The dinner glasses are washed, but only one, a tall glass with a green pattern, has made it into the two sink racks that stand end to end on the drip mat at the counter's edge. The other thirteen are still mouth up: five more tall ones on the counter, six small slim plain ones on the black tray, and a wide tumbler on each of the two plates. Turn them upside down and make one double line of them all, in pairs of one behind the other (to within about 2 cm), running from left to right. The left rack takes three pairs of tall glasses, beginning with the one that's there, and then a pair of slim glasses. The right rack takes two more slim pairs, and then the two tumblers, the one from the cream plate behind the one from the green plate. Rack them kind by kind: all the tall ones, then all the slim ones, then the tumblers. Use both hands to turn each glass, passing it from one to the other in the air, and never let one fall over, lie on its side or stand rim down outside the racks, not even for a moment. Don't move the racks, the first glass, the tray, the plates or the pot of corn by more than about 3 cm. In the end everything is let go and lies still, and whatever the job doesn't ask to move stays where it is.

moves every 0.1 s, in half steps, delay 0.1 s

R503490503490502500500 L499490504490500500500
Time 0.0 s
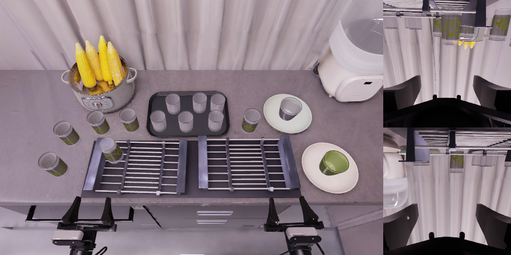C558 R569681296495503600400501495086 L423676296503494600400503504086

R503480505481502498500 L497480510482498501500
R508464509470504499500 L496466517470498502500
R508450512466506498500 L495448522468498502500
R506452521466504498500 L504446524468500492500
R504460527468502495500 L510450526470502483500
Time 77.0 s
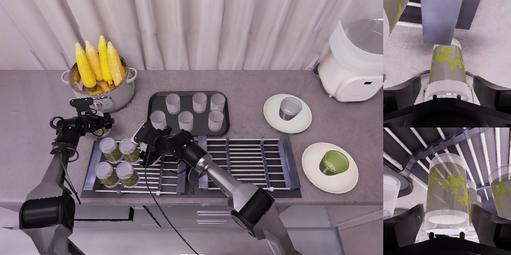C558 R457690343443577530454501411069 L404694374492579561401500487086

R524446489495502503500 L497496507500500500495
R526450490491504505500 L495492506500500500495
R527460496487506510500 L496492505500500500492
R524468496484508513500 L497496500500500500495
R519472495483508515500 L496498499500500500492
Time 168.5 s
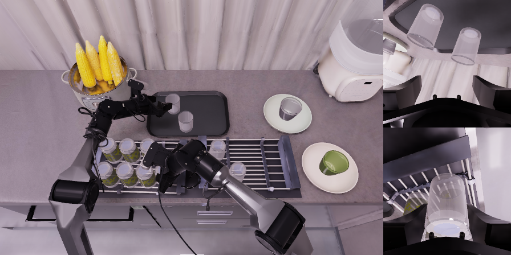C558 R474687318458590511468496405056 L470677385566551555426530560084

R503534528516498500490 L499524527523506526500
R504526527514498499490 L498520522518504522500
R505520522511500499490 L496516520518504519500
R505516519510500498490 L495512519518502519500
R503512518510500498490 L496510517516502518500
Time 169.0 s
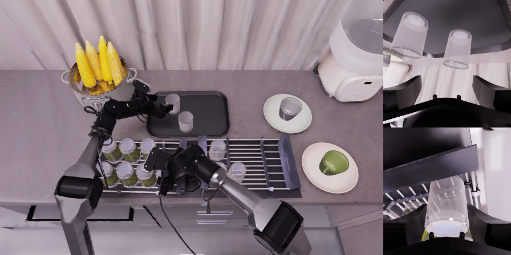C558 R474694318459591511469497405056 L470683389563553557427515566084

R505512517510500498490 L497508516515502517500
R505510517508500499490 L497508516515502517500
R503510515508500499490 L496506515515502517500
R503510515508498499490 L495506516515502517500
R505506517510498498490 L496500512513500513500
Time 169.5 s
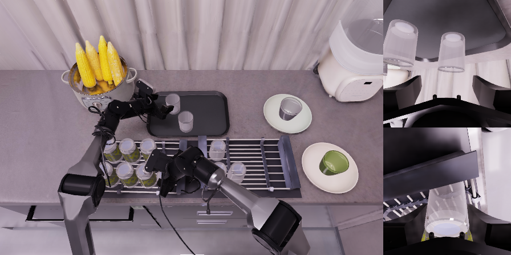C558 R473697318459591509468495405056 L470686392561554559428506569084

R506504518510498498490 L497496507510498510500
R507504516510500498490 L496492505508498506500
R507502516510500498490 L496492502506498505500
R509504518510500498490 L496492502505498507500
R509504518508500496490 L496494502505498507500
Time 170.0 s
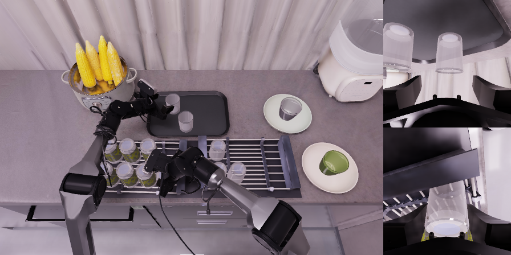C558 R473697318458590510468495405056 L470686393560553560428503569084

R509502515508498496490 L496494502503498505500
R510502510507498495490 L497492500
R507502508 L496492499
R506502505 L498492499
R503502503 L498496499
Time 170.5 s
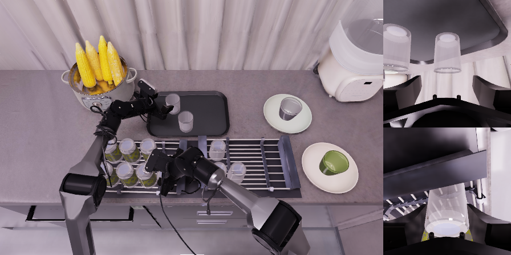C558 R474698319460591512469499405056 L470686393558554561428500569084

hold
hold
hold
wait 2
R502500501500500500516 L516518518
R500500500500500500516 L532536536503500500500
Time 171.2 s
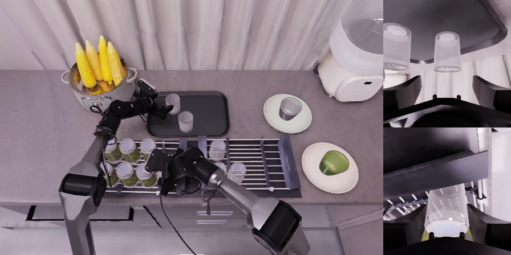C558 R474698320460591512469499405058 L470686393558554561427500569084

R500500500500500500511 L534540538
L535546536
L532542536
R501490498 L526534534
R503480497 L521530528
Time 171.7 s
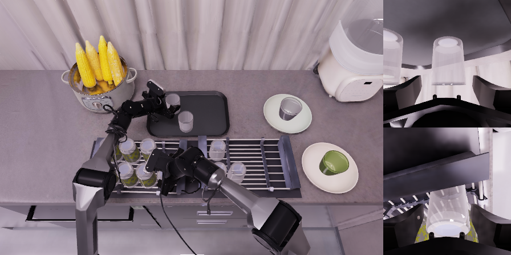C558 R474698320460591513469500405070 L477695400558554561428500569084

R508460496 L512516517
R512438494 L507502511
R516426500501502506500 L502492507503500500494
R517426504498504509500 L501488506503500500494
R520434511498506512500 L499490504503500500491
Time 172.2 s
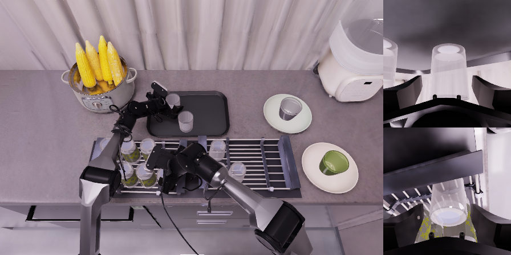C558 R477690320460591512469499405070 L479698402558554561428500569079

R518440512496508515500 L500494503503500500494
R517444514496508517500 L500496503500500500492
R516446515495506519500 L499496502500500500495
R516446518496506520514 L500498500500500500492
R516448518496506520514 L501500498500502500494
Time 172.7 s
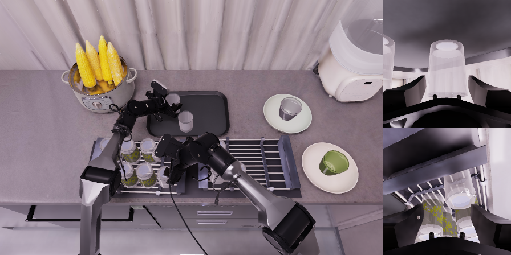C558 R481682325453588513463494407076 L479697403558553562427500569067

R513448519498506522507 L501500498500502500477
R512450517497506523500 L501500498500500500480
R512450517497506523500 L500500500500500500487
R512452517497506523500 L500500500500500500487
R513454516497506523500 L499482502501500498487
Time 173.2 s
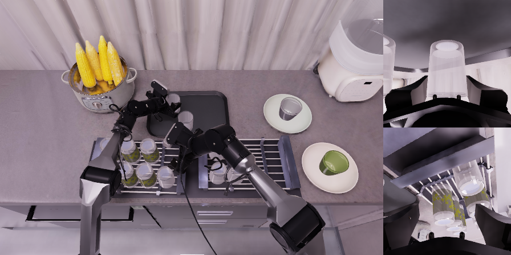C558 R486676330445582515459488410083 L479697402558554561427500569058

R511454514497506523500 L500464503504498498490
R511456514497508523500 L499440502
R510458513497508523500 L497416503505496497490
R510460513497508523500 L500398497501494486490
R511460514497508526500 L502396488495490478490
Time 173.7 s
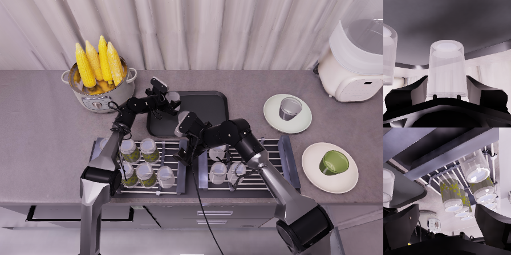C558 R491670335437576517455483412083 L479691402559554561427501569058

R510460513497508526500 L502400481488486467490
R510458513497508526500 L502398478483482461490
R508458512498508524500 L505400478481482456490
R510458510498508524500 L509406476478482454490
R508458509498508524500 L513418474475484454490
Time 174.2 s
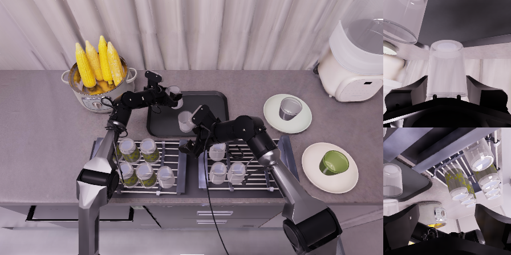C558 R495665338430569521452477416083 L481678398564550559424527560058

R508458509497508526500 L515426471474484453490
R508460509497508526500 L518436471473486455490
R508460509497508526500 L521440471473486455490
R508460506498508524500 L523444472471486456490
R508460506500508526500 L525448469470488458490
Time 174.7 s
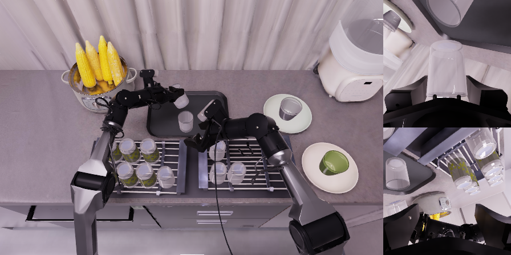C558 R499661341426562525449472419083 L484670392570545556429554545058

R508460506500508526500 L524450470470488458490
R508460506499508527500 L524452470470488460490
R506460505497508526500 L522454469469488459490
R506460505497506526500 L522456469467488461490
R505460504497506526500 L520456470467488461490
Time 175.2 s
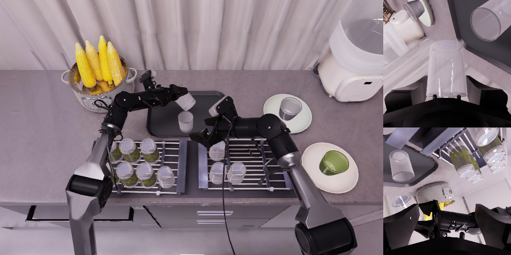C558 R504657343421553531447467422083 L489665385576541551443579522058

R505460504497506526500 L518458468467488461490
R506462502499508527500 L515460469465488461490
R506462502499506527500 L516460467465488461490
R506462502499506527500 L516462467463488460490
R505460504497506526500 L516464467462490461490
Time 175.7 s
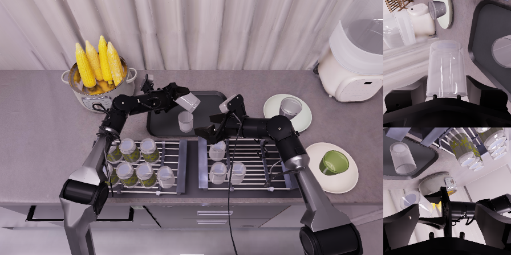C558 R507653345418545536446462425083 L492661379579536549460591497058

R505460504497506526500 L516464467462490461490
R506460502499506527500 L515466466461490463490
R504462501499506527500 L515468463459492462490
R504462501499506527500 L515468463459492462490
R503462503499506527500 L513470462459492462490
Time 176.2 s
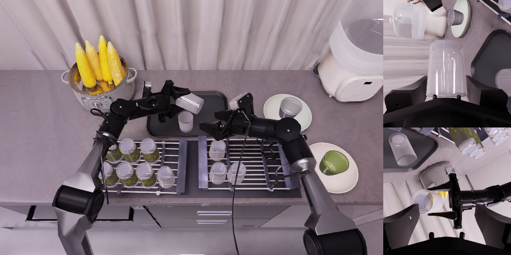C558 R510649346417537541445457428083 L494656372582532547480594471058

R503462503499504527500 L513472462458492463490
R504462501499504527500 L513472462456492462490
R504462501499504527500 L515472463456494462490
R503462500498504524500 L513474464458494463490
R501464498498502524500 L514478467462496467490
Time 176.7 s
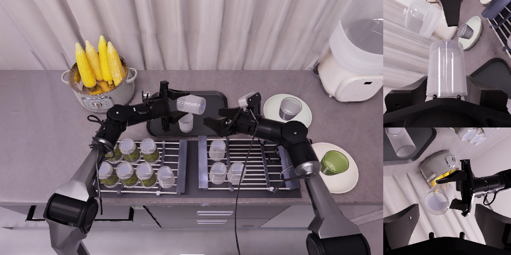C558 R513646348416529546445452431083 L495652366585527546499586449058

R498466499498502522500 L513482472467496471490
R497470497498500522500 L512486476472498475490
R497472497499498520500 L510488478473500476490
R497472495499498520500 L511488480475500477490
R497472495499498520500 L512488479475500477490
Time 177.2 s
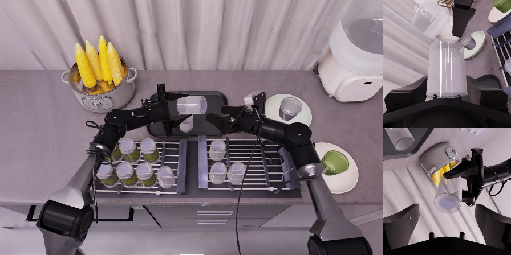C558 R515643349417524550445449433083 L496649361586523546514575435058

R495472493498498519500 L511488480477502481490
R492474494499496517500 L511492486483502483490
R489478494499496514500 L510496490487504487490
R489480494499494514500 L509500492490504490490
R489480494497494513500 L511500493491504492490
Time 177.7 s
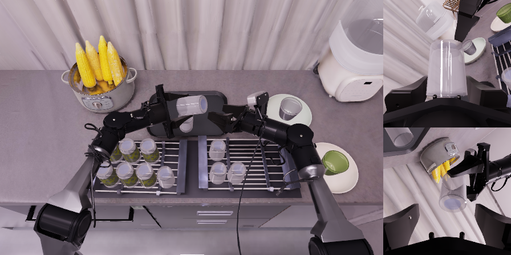C558 R516642349417522551446448434083 L496647359586522546519570431058

R489482491497494513500 L511500493491504492490
R491484495498496512500 L508500496493504492490
R492488494498496509500 L505500497497504495490
R494494495499496504500 L505502497
R495500496 L504506498
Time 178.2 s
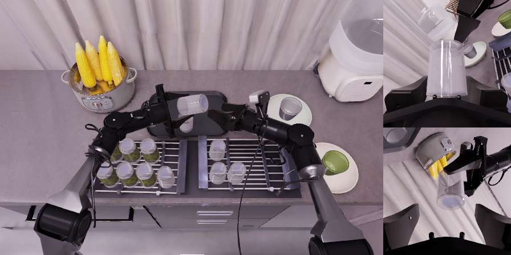C558 R515639349416517551449445434083 L497646359587519545522567429058

R497502497 L503508500
L500506500
hold
hold
hold
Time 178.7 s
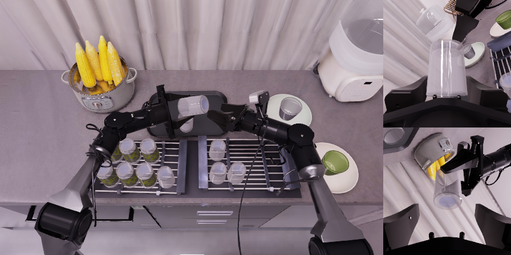C558 R515639348415517550449445434083 L497647358588520544521567429058

hold
R475502515
R448504530
R441506537
R446506538
R462504531
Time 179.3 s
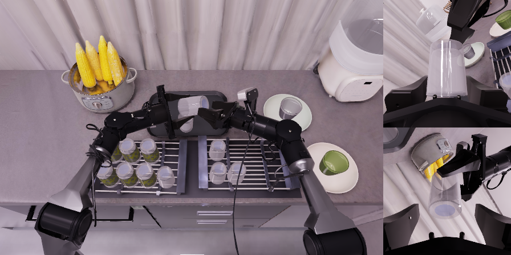C558 R506641352414517548451445433083 L497647358588520544520567428058

R473502527
R486498517
R495492509
R500488503
R502488501
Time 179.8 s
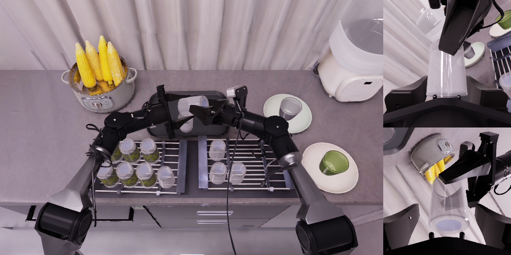C558 R502643356415518549450444433083 L497647359588520544521567428058

R502488501502502501485
R502488501502502501485
R502488501502502501491
R502492501
R501494498
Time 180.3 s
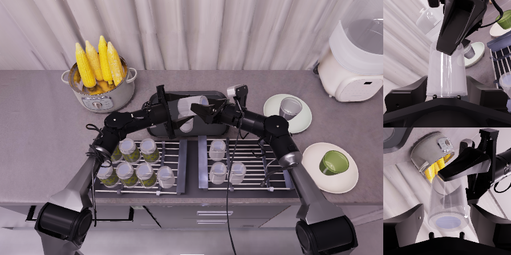C558 R502642356415517550450444434068 L497647359588520544521567428058

R501496498
hold
R500498497500500500472
R500498497500500500472
R501498498501500498485
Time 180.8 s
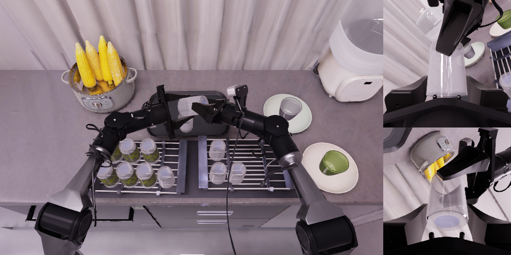C558 R502642356415517550450444434055 L497648359588520544521567428058

R503498500501500498486
R503498500500500500486
L502506501499500502527
L500514503499500504527
R501492498502502501490 L499512502499500504519
R501482498503502505490 L497512500
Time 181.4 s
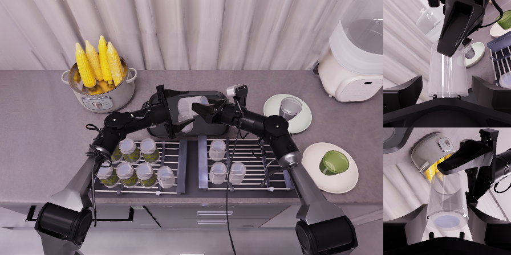C558 R502642356415518550450445434055 L497647359588520544521567428083

R501484498 L482510493
R500484497 L467508486
R505490497503500500490 L446506474496500505500
R510496498504500495490 L431506467
R510496498504500495490 L442508473
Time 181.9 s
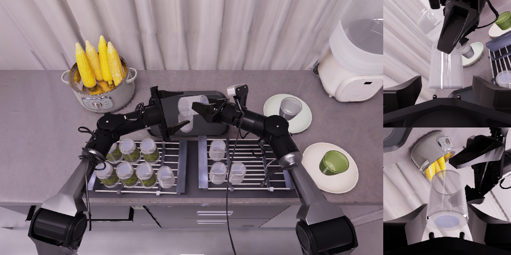C558 R502642356416518550449445434055 L490645355587520544522566428083

R514500499505498491490 L457520480503504513500
R518502497506498487490 L466530488508506519500
R524504496507496482490 L477542494513508529500
R525504497506496479490 L482550501516506534500
R527504496508496478490 L490554510520508539500
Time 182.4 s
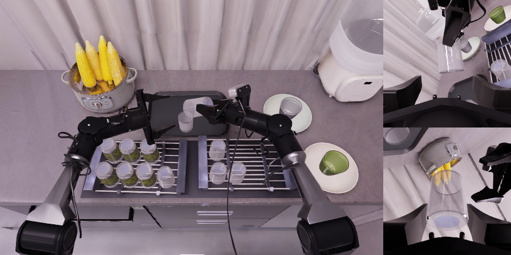C558 R507645357417526550444452432055 L482646352586525544513573433083

R529506496508498478490 L495554516523508542500
R531510497506498477490 L498552522526508544500
R534508496506498477490 L504560527526510544500
R538506497506500477490 L506564531526510544500
R539506496507500475490 L506564533527508545500
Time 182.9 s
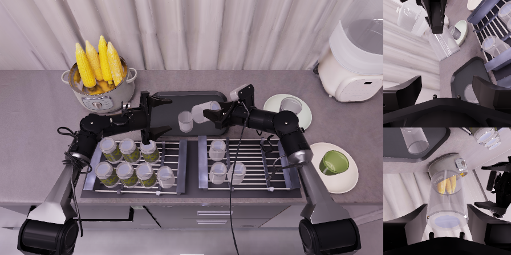C558 R513649355421539547440464429055 L482652353582539542488584447083

R541506494506500474490 L504562537529508547500
R541506494506500474490 L503560538531506548500
R545508492506502474490 L501558540532508546500
R545508492506502474490 L500556541532508546500
R546510491506502474490 L500554544535508546500
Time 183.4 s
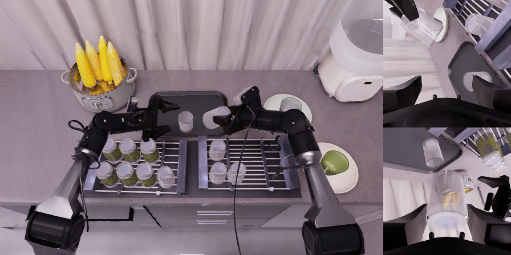C558 R521653352429554545437478426055 L484660356574552543460585466083

R549512491504502473490 L498552544536508547500
R549514491504504473490 L498550544536508547500
R549516491506504471490 L498546544536508547500
R547520489504504470490 L498544544538510549500
R547528489502504468490 L495542545539510547500
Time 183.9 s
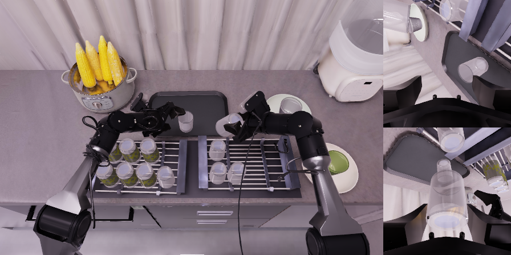C558 R530655347440566544435491424055 L485668359564562546436576487083

R546538491500502469490 L495540545541510548500
R543546494500502469490 L493536546542512547500
R537558499497500469490 L495536545542512547500
R530566504495498468490 L493534543542514547500
R520580511491494470490 L494532542542514547500
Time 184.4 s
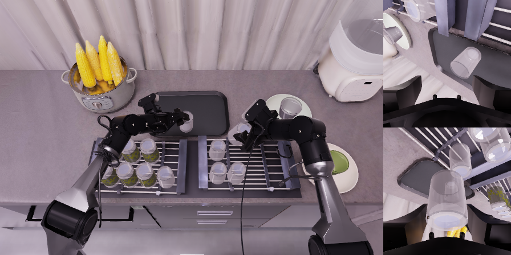C558 R538663343454579541436502424055 L486675362553568550419557509083

R510592519488492470490 L494534539542516547500
R505578522489494478490 L492526535535510536500
R501584527487494481490 L492524535533510532500
R496588530487492484490 L492520535533510532500
R495592532484492485490 L494520536535510533500
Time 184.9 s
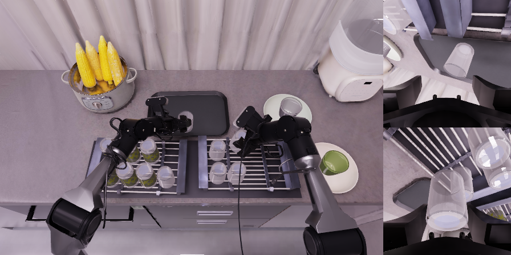C558 R538676344462587530441502420055 L486680363546570554411539525083

R497572526490494487490 L494516533530508527500
R501560521498496490490 L495514532530508527500
R505550517503498493490 L495514532531510528500
R505550517505498494490 L495514532531510528500
R504552514504500495490 L495510532530510527500
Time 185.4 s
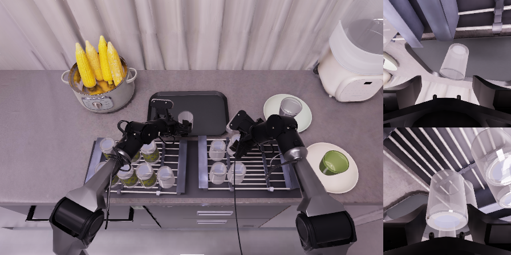C558 R537686345464590524443499418055 L486684364541571557409526533083

R503544513 L496506530528508523500
R502538510501498496490 L496504530529510521500
R501534508 L499506530531510522500
R499534507 L499506530531512522500
R499536504500498497490 L499504530530512524500
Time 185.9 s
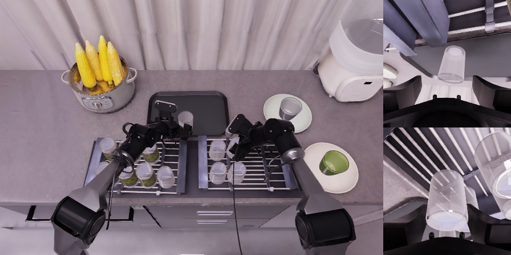C558 R537691345464590524443499418055 L486687364538572559409516539083

R499536504498498499490 L499504530531514525500
R501532506 L499500530529512521500
R502526507 L499498530526508516500
R504520508 L500494528524506512500
R505518509 L500492528522506510500
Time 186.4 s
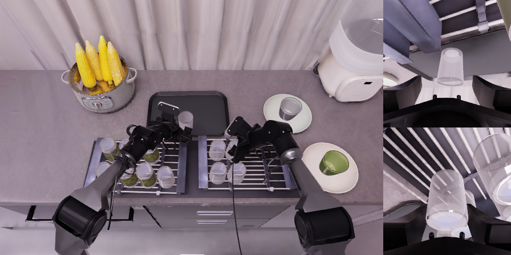C558 R536693345463590522444498417055 L486689365536572560410508543083

R507518508 L501490527522504510500
R505516507 L501490527522504510500
R505510504 L500490526519504508500
R503504503 L499490520515502504500
R503502500 L500490513510502503500
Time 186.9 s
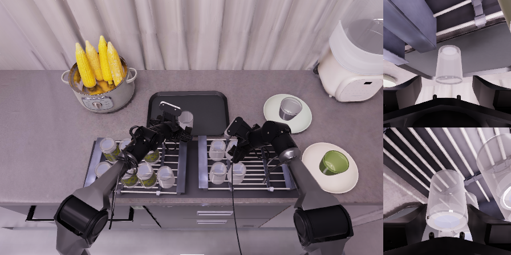C558 R536695346464590523444498417055 L486688367535569564411502546083

L498492509507502501500
L499494504
hold
hold
hold
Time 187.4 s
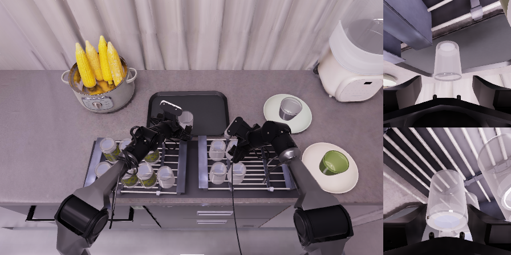C558 R537695346464590523444499417055 L486688368534567566412499547083

hold
R501502498498500499516 L511516522
R501502498498500499516 L522534543
R501500498498500499511 L523534545
L522534543
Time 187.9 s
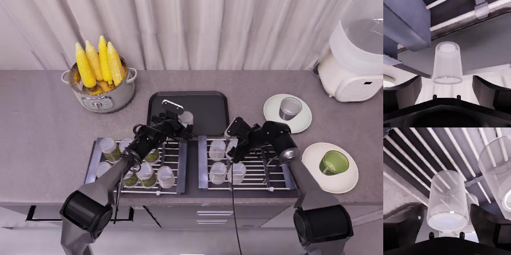C558 R537696346465591523444500417069 L488693373534568565412500547083

L522528543
R500490497 L520520539
R501480496 L518518532
R505460494 L509504520
R509442492 L506492512
